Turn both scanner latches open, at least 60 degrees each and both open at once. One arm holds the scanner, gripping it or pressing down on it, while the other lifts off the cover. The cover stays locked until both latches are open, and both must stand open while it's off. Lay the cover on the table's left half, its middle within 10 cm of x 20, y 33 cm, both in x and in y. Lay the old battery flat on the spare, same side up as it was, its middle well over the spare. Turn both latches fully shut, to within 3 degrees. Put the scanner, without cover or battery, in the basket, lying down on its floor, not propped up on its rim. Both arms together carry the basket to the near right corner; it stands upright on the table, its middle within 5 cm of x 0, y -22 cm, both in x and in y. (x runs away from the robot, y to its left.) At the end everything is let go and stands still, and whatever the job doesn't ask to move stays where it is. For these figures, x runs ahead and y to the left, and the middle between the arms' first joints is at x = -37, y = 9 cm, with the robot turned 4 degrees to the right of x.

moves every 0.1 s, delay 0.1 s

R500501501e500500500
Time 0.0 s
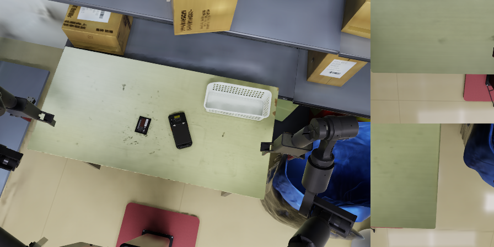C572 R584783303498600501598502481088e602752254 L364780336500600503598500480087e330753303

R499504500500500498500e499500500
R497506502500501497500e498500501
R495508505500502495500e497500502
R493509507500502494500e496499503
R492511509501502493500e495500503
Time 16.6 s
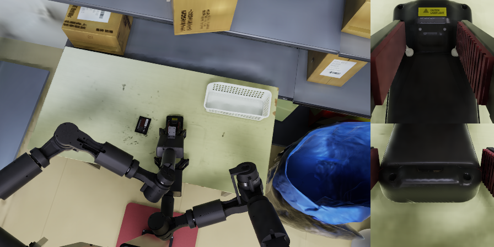C572 R487809322505539592600501494072e554750265 L489804342504573568600500494037e413718307

hold
hold
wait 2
L500497500500500500510
L500494499500500500510
L500493496500500500540
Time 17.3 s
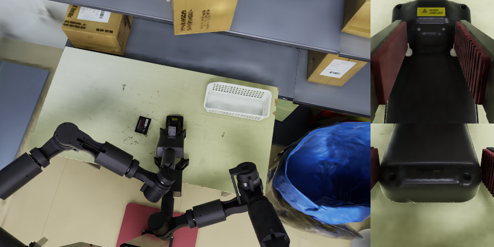C572 R487809322505539592600501494072e554750265 L489803342504573568600500494041e413717307

L500493494500500500537
L500496496500500500526
L500499499500500500509
hold
hold
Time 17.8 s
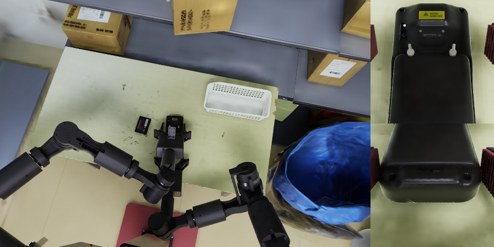C572 R487809322505539592600501494072e554750265 L489802341504573568600500494077e413716307

L500499500498499500500e500500500
L500498500493498502500e499500501
L499498500487497503500e498501502
L498499496481496502500e496502503
L498501491475496502500e496504503
L498504484472497501500e497505502
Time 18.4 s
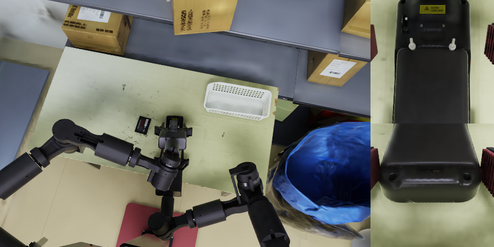C572 R487809322505539592600501494072e554750265 L489800339498589546600504496077e411717308

L499505478471499499500e496505502
L500504476473500498500e496505502
L501503479478500497500e497504501
L502502485486501497500e497503501
L501501493494500499500e498502501
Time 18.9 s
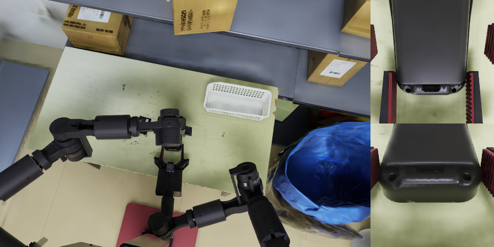C572 R487809322505539592600501494072e554750265 L488802329500600507600500494077e410719309

hold
hold
hold
hold
L500501500
L500502500
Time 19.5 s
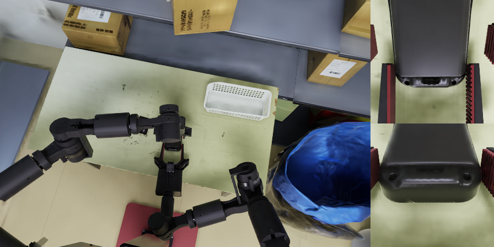C572 R487809322505539592600501494072e554750265 L488803329500600505600500494077e410719309

L500503500
L500503500
L500502500
L500502500e497495505
L500503500e497494505
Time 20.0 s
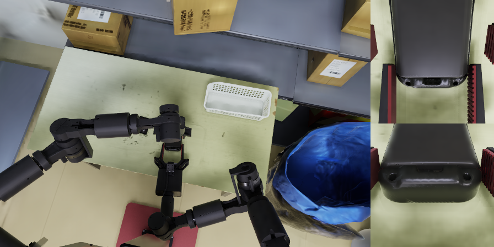C572 R487809322505539592600501494072e554750265 L488804327499600504600501494077e410719309

L498503501
L499502501
L500502501
hold
L500502500
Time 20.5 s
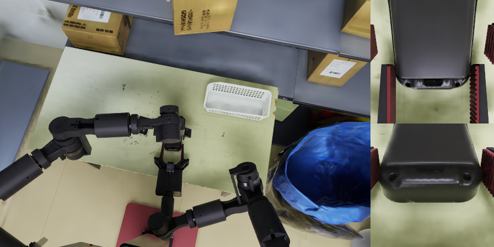C572 R487809322505539592600501494072e554750265 L488805328500600504600501494077e410718309

L500502500
Le498494504
Le498494504
L499500502
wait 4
L502501500
L504502500
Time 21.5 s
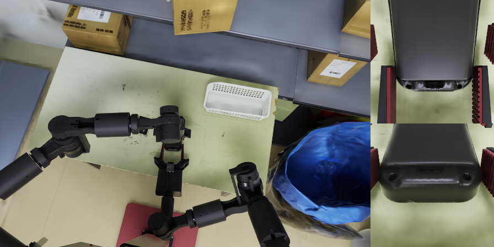C572 R487809322505539592600501494072e554750265 L488806328499600504600501494077e410717310

L502505501
L500508500
L499507500
L499505500
L500503500e498496503
